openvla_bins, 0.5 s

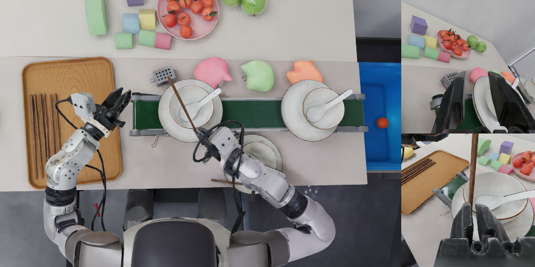R -6 -2 762, -72 -53 45, 67 -70 25, 4. L -185 -98 741, 50 -79 34, 79 27 -55, 26. Camera 934, 8 -12 -99

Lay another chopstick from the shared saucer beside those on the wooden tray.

88 109 112 95 99 133 0 159 138 99 150 153 134 78
